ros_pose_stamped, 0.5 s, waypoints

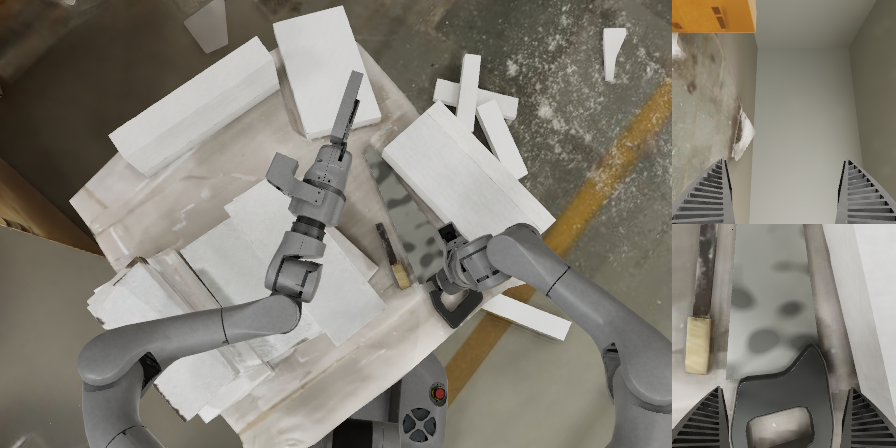R 433 -174 32, 1 0 -100, 55 -84 0, 119. L 696 75 397, 98 -21 0, -1 0 100, 112. Camera 291 66 1442, 16 2 -99, 10 -99 0
right_pose: {position: {x: 0.4329, y: -0.1739, z: 0.0315}, orientation: {x: 0.958, y: 0.286, z: 0.004, w: 0.001}}
right_gripper: {position: 0.1188}
left_pose: {position: {x: 0.6956, y: 0.0747, z: 0.3974}, orientation: {x: 0.550, y: 0.441, z: 0.446, w: 0.551}}
left_gripper: {position: 0.1124}

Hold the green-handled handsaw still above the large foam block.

right_pose: {position: {x: 0.4282, y: -0.1727, z: 0.0194}, orientation: {x: 0.958, y: 0.286, z: 0.001, w: 0.001}}
right_gripper: {position: 0.1200}
left_pose: {position: {x: 0.6956, y: 0.0747, z: 0.3973}, orientation: {x: 0.551, y: 0.442, z: 0.445, w: 0.551}}
left_gripper: {position: 0.1137}
